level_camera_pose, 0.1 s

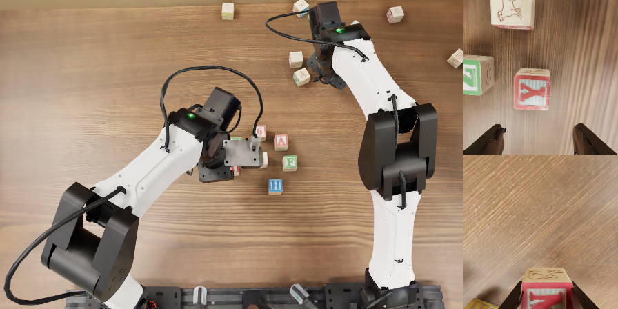R 232 846 482, 27 92 29, 74 -1 -67, 29. L -36 831 245, 20 98 4, 8 3 -100, 46. Camera 898, -2 95 31, 100 2 0
R558711370527592529574499433029 L491708311520598504508503400046

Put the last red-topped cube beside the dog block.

R548700360514592536593501464000 L474697310517597514530508405052
